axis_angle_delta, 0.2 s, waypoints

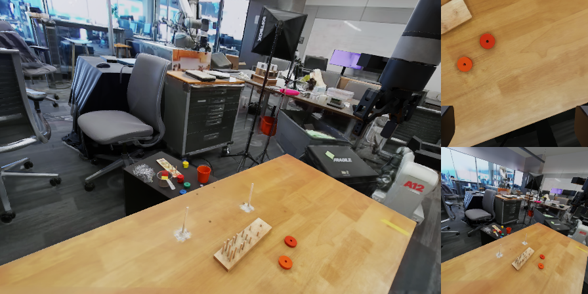R 430 -3 381, 3 -1 -100, -33 -94 0, 85. Camera 306 557 524, 66 -60 -45, -61 -78 15

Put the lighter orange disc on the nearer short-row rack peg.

position: 3.6 2.3 -8.8; rotation: -0.01 0.03 1.00 15.3
